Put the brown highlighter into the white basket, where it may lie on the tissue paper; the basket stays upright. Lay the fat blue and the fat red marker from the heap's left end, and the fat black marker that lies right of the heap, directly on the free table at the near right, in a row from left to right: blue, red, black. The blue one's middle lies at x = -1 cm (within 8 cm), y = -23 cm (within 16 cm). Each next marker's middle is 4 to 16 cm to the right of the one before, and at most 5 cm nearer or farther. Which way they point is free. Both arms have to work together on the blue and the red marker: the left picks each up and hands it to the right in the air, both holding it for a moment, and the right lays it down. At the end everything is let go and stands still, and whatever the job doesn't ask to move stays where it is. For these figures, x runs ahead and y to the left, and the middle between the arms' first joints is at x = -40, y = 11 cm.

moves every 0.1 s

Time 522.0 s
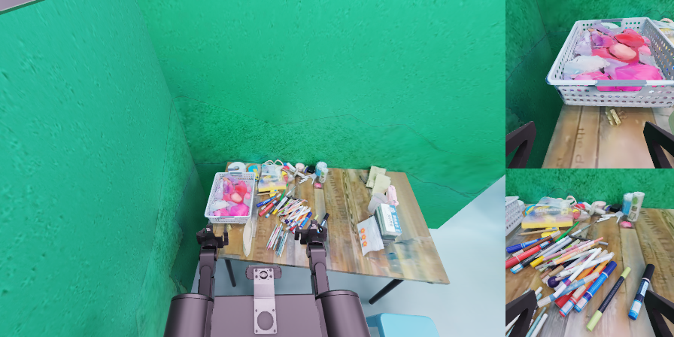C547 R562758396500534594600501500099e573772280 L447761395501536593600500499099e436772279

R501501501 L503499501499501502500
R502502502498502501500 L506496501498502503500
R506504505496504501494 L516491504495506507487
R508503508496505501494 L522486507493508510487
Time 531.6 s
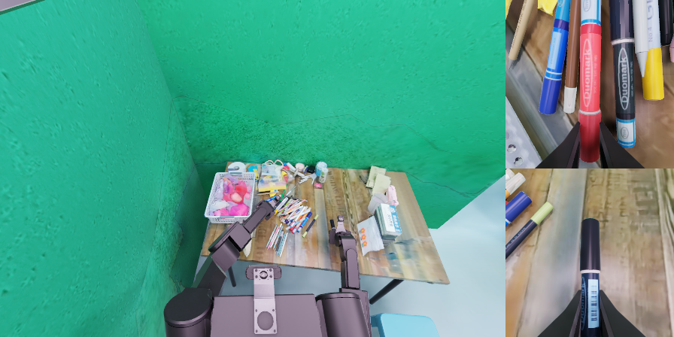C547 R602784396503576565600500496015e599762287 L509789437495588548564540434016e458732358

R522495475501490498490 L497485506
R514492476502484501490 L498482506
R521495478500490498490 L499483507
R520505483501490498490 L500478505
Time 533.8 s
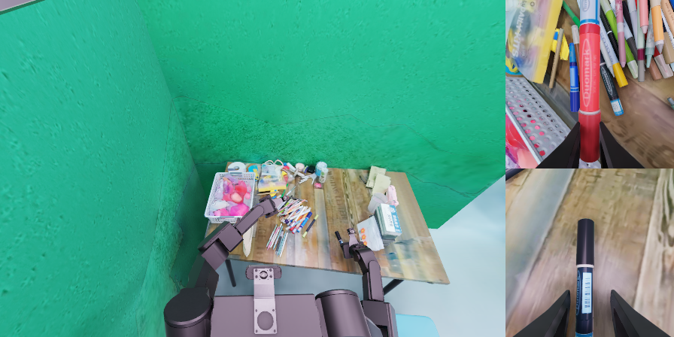C547 R611790384489576564599500517036e612753275 L517766430510580559537552423016e446730359

R495498506 L509492481508518503490e481497499
R495501505 L508490483508519503490
R495504505 L509487485508518502490
R495506504 L507487487508515502490
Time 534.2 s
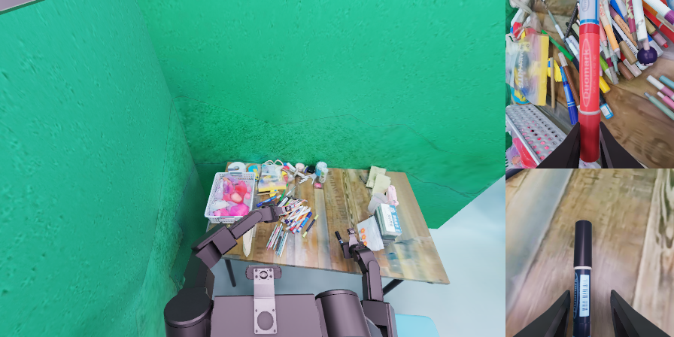C547 R611790384490575565599499516036e611754275 L522764422524576561514559421016e440729358

R494505503 L503488493506510501490
R494503504 L502488496506509501490
R495502504 L501489497506508502490
R495503504 L501491497505507502490
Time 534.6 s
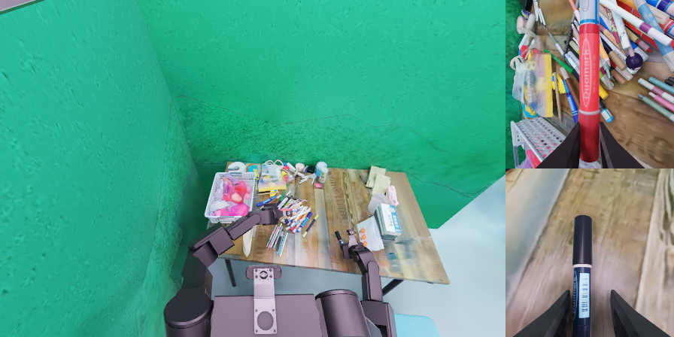C547 R611792384490576565599499516036e611754275 L524762419531573561503564423016e437728359

R495502504 L501491497505506501490
R494501504 L500491498504505501490
R494501504 L500492498504505502490
R494501504 L500491499505506502490
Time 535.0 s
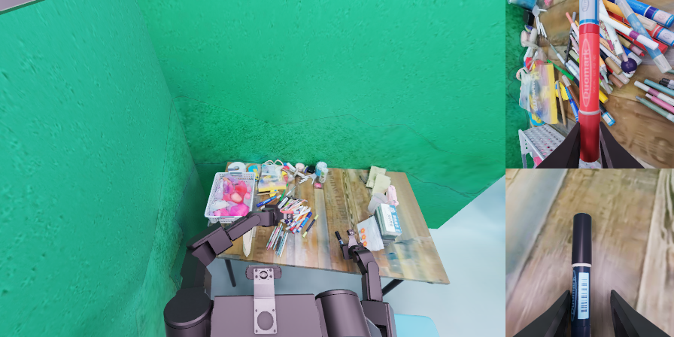C547 R611793384490576565599499516036e611754275 L526760416536571561496567425016e436727359

R494501504 L500493500504504501490
R494500504 L496495503
R494500504 L496496503
R494500504 L496496503
R494500504 L497496503
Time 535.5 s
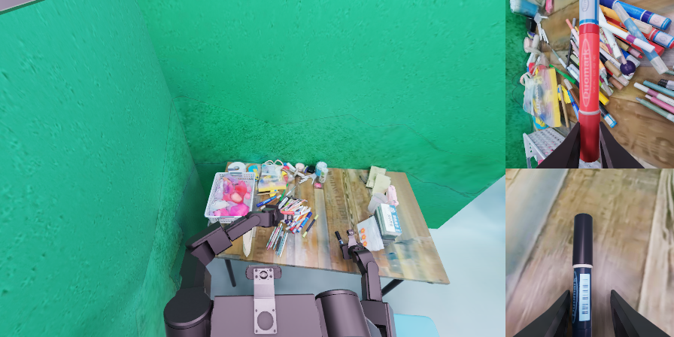C547 R611793385490575565599499516036e611754276 L526760416537570561494568427016e436726359

R495500503 L497497504
R498500502 L497497503
L498498502
hold
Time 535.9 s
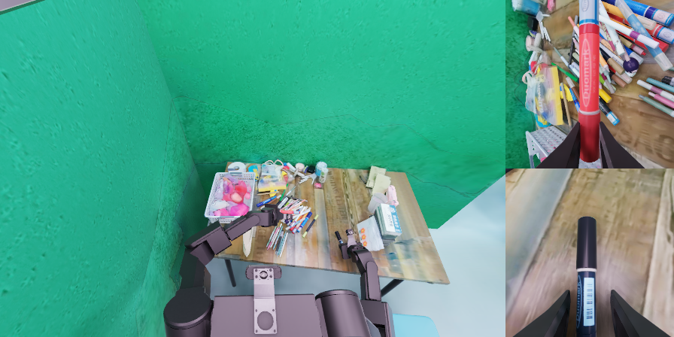C547 R610793385489575565599500516036e610755276 L526759417536569562494568427016e435726359

hold
hold
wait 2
R500500500500500500463
R500500500500500500463
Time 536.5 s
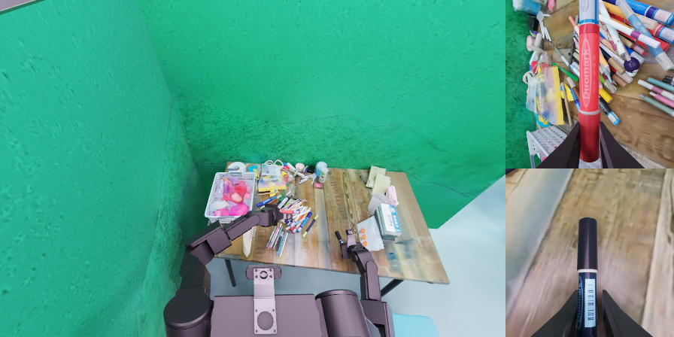C547 R610793385489575566599500516018e610755276 L525759417536569562494569427016e435726360

R500500499500500500478
R500500499500500500485
R500500499500500500485
R500500499500500500485
R500496499500499500490
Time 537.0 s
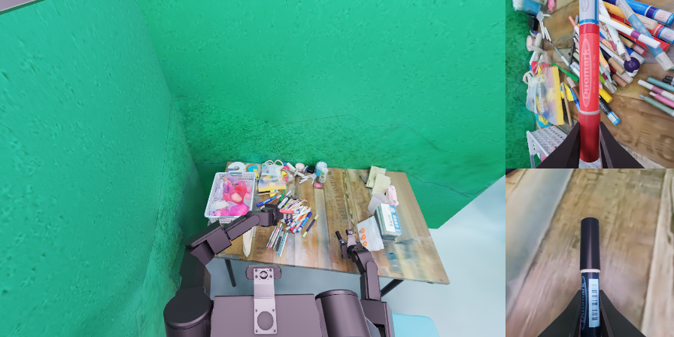C547 R610793385489575566599500516015e610755276 L525759417536569562494569427016e435726360

R500491498500497500490
R503483497501496499490
R505476497501495499490
R509483495501493498490
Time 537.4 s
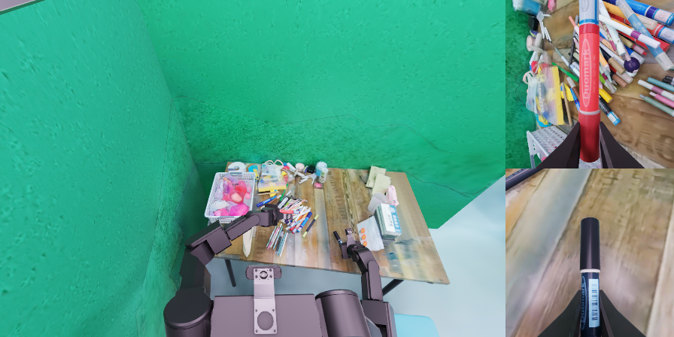C547 R607789384483575564597502524015e611753276 L525759417536569562494569427016e435726360

R513494495502493497490
R511508493500495499490
R511517492498497499490
R509514494
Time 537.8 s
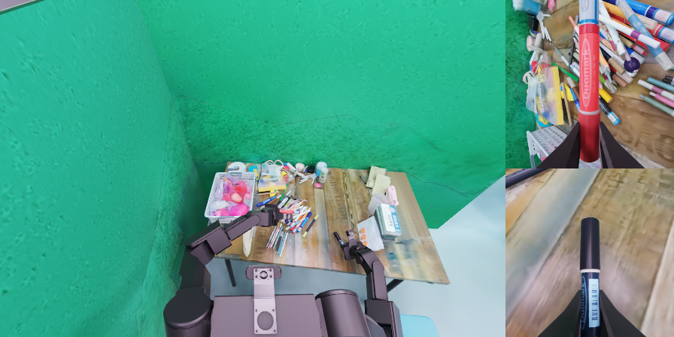C547 R608791383478573564595501531015e614751276 L525759417536569562494569427016e435726360

R508509496
R507503497499500498529
R507500498499500499529
R506500498499500499523
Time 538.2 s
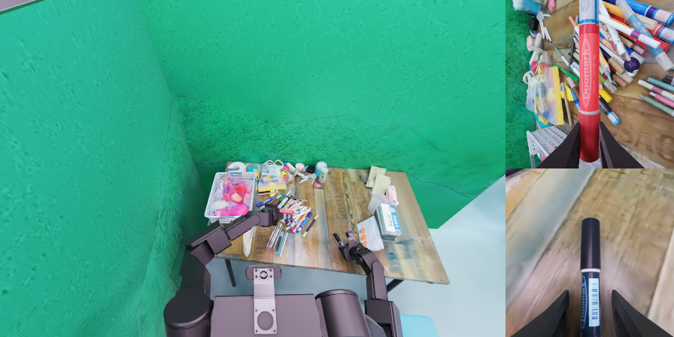C547 R609793383478574564595501531040e615751276 L525759417536569562494569427016e435726360

R507499498500500499505
R507499498
R507499498
R505499498
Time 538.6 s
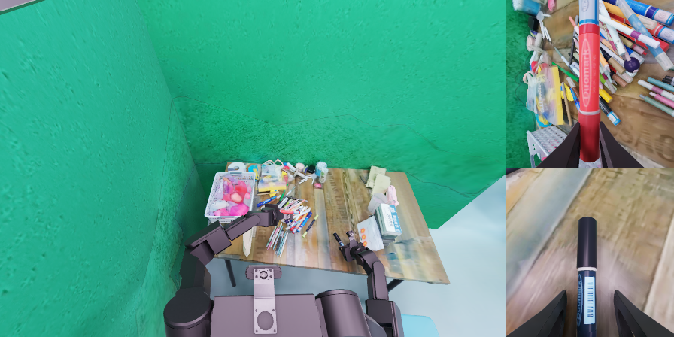C547 R610793383479574564595500531043e615750276 L525759417536569562494569427016e435726360

R503498498
R502496499
R501488500
R499481502501499500500
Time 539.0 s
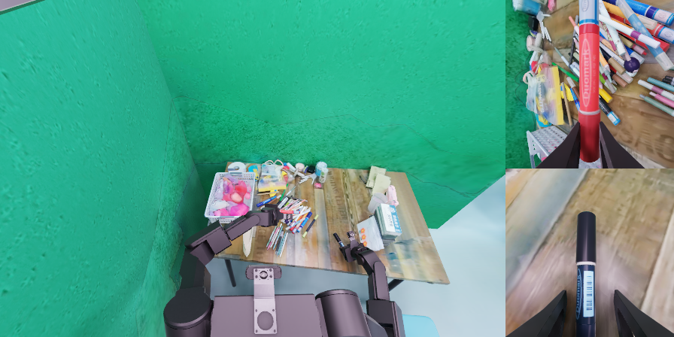C547 R610792382478576562595501532043e616749276 L525759417536569562494569427016e435726360

R489467508503491499500
R482457514503483499500
R473456523505480499500
R467461528506480499500
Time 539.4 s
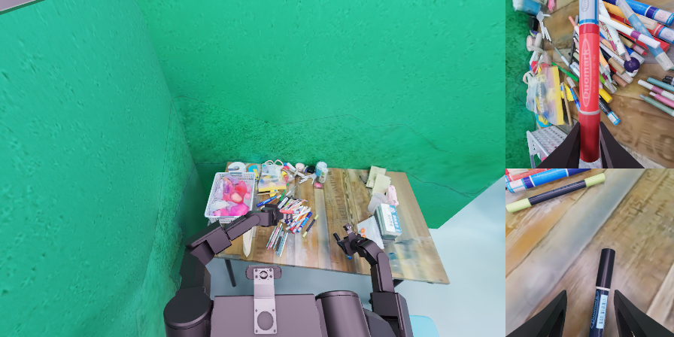C547 R602779386465574557585500552043e621744282 L525759417536569562494569427016e435726360

R463472523503482501500
R468478521502484500500
R478483518502488500500
R478483517502488501500
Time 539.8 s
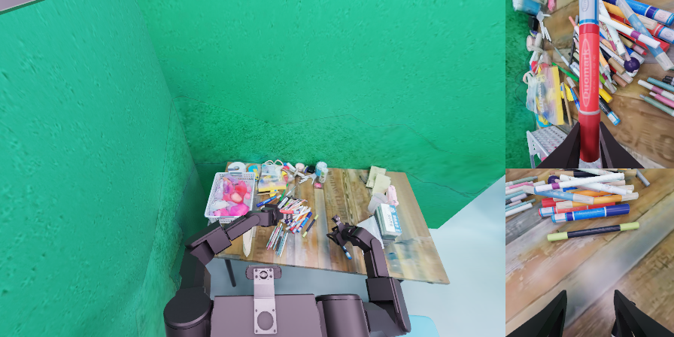C547 R589772393452573549572500570043e622742295 L525759417536569562494569427016e435726360

R474483517502486500500
R477483518502488500500
R476482518502488501500
R472484518501486501500
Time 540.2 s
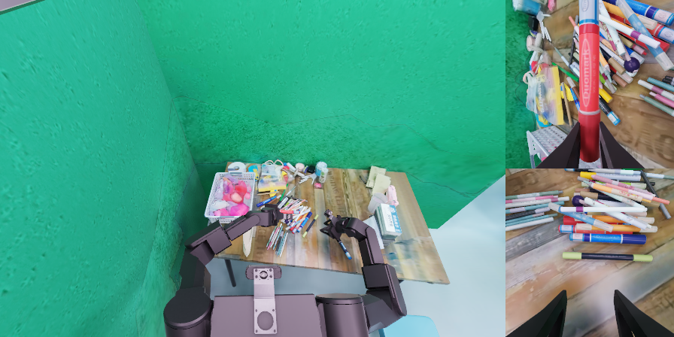C547 R580767397445573540557498582043e622739306 L525759417536569562494569427016e435726360

R474484518502488501500
R471483519502488502500
R465485517501485503500
R468485518502488502500
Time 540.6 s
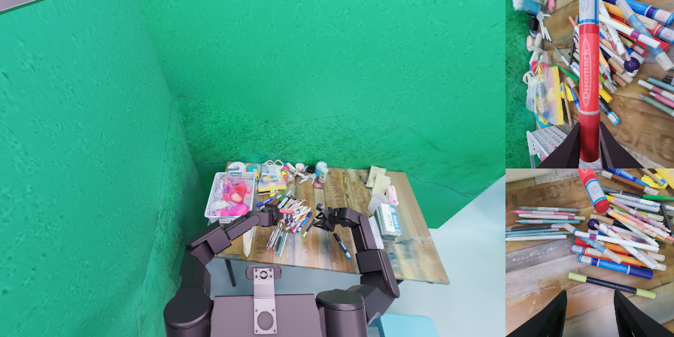C547 R571761403438573530540497591043e619734319 L525759417536569562494569427016e435726360

R469483519502488502500
R468484516501486502500
R469484519501488502500
R479488512501493502500
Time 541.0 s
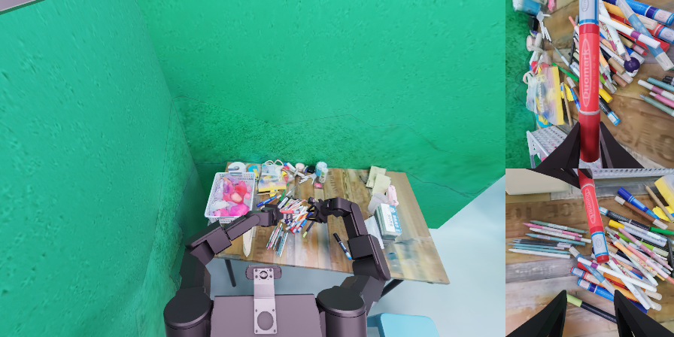C547 R561756408433572520525496597043e615730331 L525759417536569562494569427016e435726360

R483492509500494502500
R483493508501493501500
R479488512501494501500
R480488510502494502500e493485519
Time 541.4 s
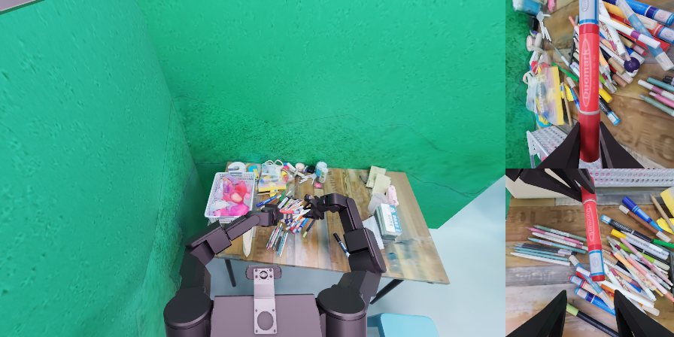C547 R557754411431571515517496598043e612727337 L525759417536569562494569427016e435726360

R485491507501495502500e496486515
R492495505500496498500
R493494505
R490493505501497501500
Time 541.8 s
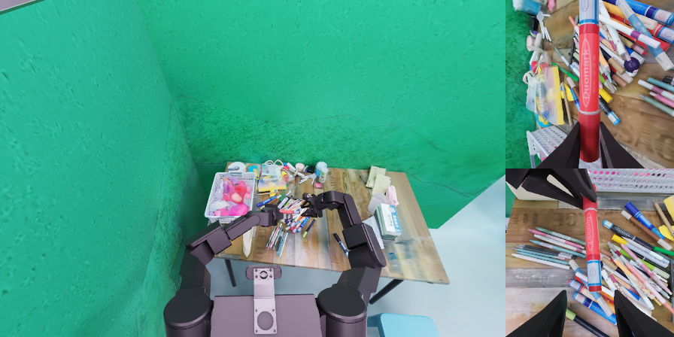C547 R556754412432572512513496599043e612723340 L525759417536569562494569427016e435726360

R487492505501496502500
R484490506502496502500
R486491506502497502500e496489511
R489493504e498490508
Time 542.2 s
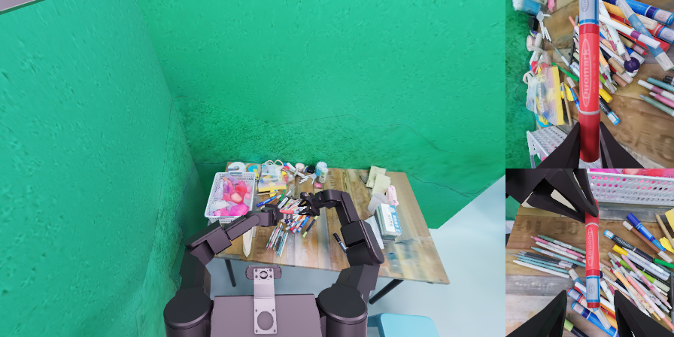C547 R552752413429570509509496599043e610722342 L525759417536569562494569427016e435726360

R497496503
R498495503
R498494503
R498494503
R498495503
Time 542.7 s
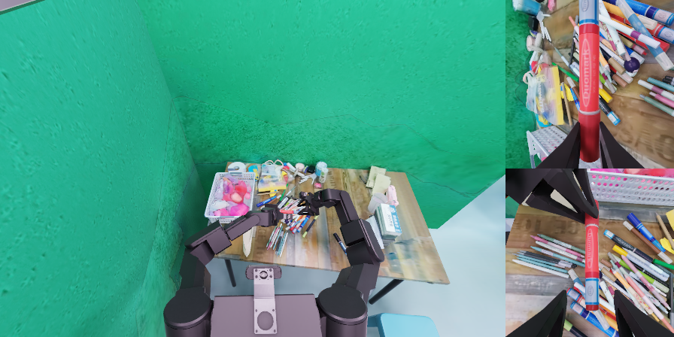C547 R551752413430571509509495600043e610720343 L525759417536569562494569427016e435726360

R498497502
R498498501
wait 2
R495503500
R490507501
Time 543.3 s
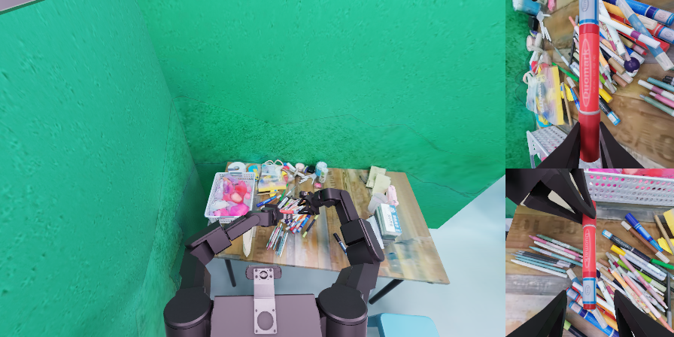C547 R552752414430571511509494599043e610720344 L525759417536569562494569427016e435726360

R480514501499499499500
R470519500e485512506
R473521498
R483519496
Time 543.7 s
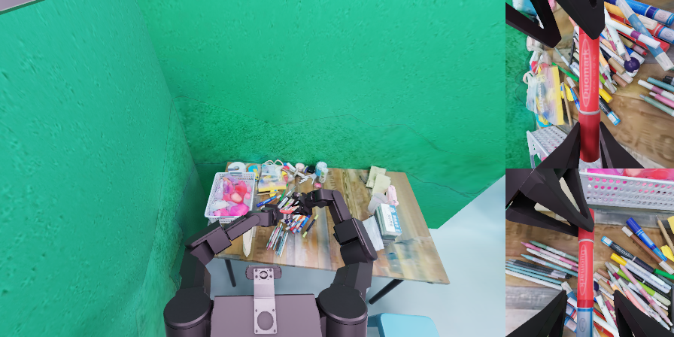C547 R544756415431572510509494599043e605723346 L525759417536569562494569427016e435726360

R490515497
R491510497e499501500
R494507498499500501460e502499499
R499508495500499497460
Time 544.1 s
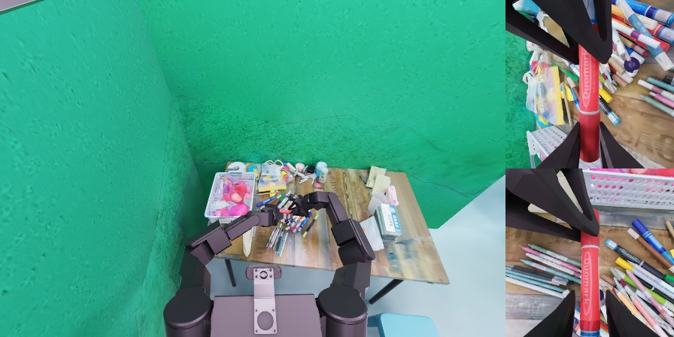C547 R541760415430571509509496600022e604724346 L525759417536569563494569427016e435726360

R500501498500500499472
R500501498500500500484
R501501498500500500484
R501501498500500500484
hold
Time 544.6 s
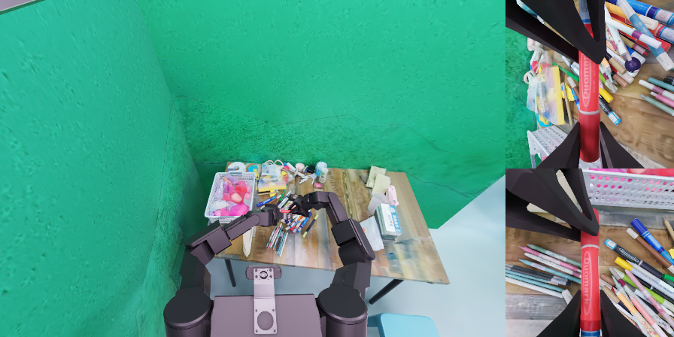C547 R541759415430571510509495599016e604724346 L525758417536569563494569428016e435726360

hold
L500501500500500500520
L500501500500500500520
L499501500500500500517
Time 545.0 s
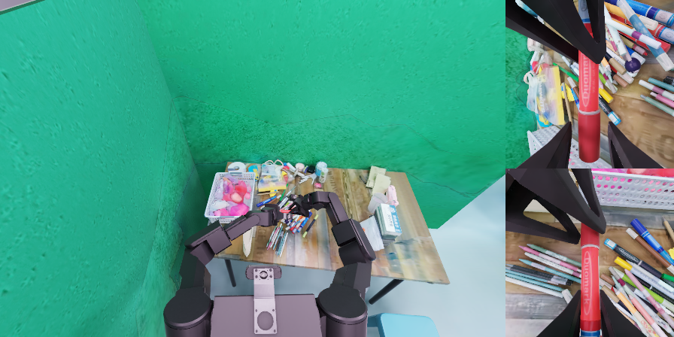C547 R541759415430571510509495599016e604724346 L526758417536569563494569428033e435726360

hold
hold
R500502499
hold
